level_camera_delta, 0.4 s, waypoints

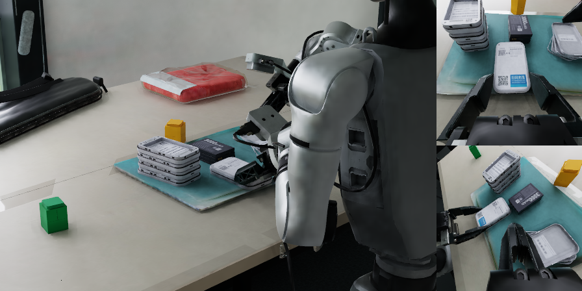R 72 477 1316, -64 68 -36, -23 28 93, 0. L 59 525 1208, -53 57 63, 74 -5 67, 59. Camera 550, 0 37 93, 100 0 0

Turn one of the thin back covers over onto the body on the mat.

R500500500500500500500 L502502502499500501489
